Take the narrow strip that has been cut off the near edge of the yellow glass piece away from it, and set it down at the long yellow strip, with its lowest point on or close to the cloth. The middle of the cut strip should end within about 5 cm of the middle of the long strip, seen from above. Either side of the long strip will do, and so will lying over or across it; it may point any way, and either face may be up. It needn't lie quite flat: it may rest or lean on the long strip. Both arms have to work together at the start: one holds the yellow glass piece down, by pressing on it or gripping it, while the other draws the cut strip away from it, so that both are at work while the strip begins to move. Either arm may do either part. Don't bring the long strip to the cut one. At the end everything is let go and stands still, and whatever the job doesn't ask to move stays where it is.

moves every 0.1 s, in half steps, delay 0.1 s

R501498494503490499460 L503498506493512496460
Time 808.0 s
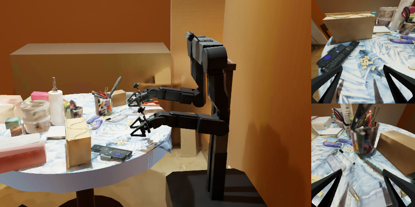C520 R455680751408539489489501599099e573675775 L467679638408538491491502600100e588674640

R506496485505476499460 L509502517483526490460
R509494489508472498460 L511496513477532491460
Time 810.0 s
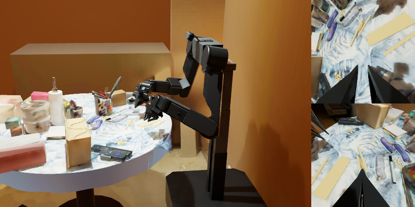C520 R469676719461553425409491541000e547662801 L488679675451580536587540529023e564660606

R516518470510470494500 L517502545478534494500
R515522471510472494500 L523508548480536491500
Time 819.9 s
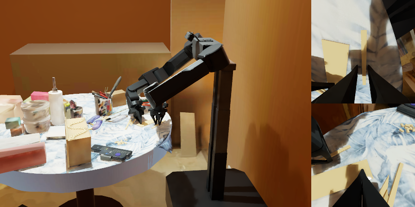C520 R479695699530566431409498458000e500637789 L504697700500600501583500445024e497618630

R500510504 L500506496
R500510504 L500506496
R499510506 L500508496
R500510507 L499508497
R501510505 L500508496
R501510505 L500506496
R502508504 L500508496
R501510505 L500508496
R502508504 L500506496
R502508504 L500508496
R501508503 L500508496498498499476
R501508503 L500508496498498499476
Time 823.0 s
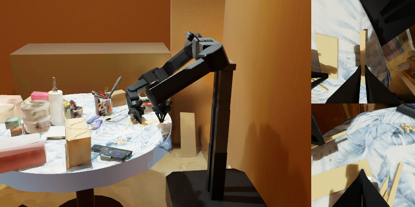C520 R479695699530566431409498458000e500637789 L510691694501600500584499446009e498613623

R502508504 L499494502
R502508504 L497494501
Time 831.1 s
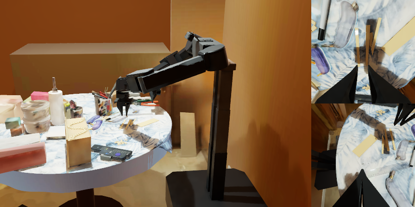C520 R496675740493570429400500509000e536616836 L454680696501600500599499486024e490601638

hold
hold
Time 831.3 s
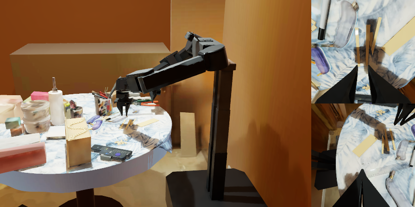C520 R496675740493570429400500509000e536616836 L454680696501600500599499486024e490601638

hold
hold
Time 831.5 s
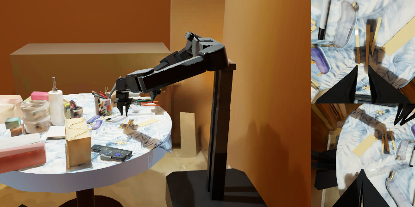C520 R496675740493570429400500509000e536616836 L454680696501600500599499486024e490601638

hold
hold
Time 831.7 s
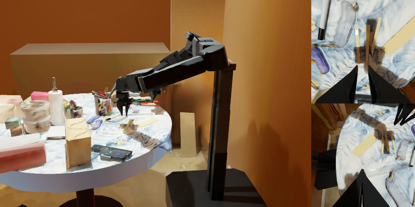C520 R496675740493570429400500509000e536616836 L454680696501600500599499486024e490601638

hold
hold
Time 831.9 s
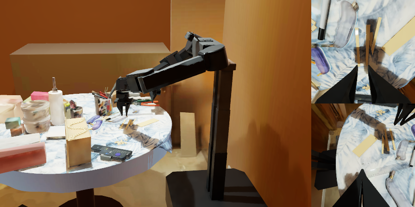C520 R496675740493570429400500509000e536616836 L454680696501600500599499486024e490601638

hold
hold
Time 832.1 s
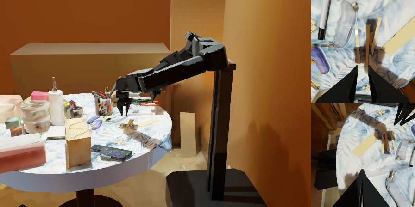C520 R496675740493570429400500509000e536616836 L454680696501600500599499486024e490601638

hold
hold
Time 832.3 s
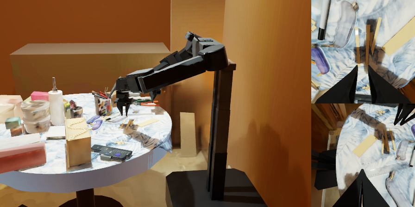C520 R496675740493570429400500509000e536616836 L454680696501600500599499486024e490601638

done
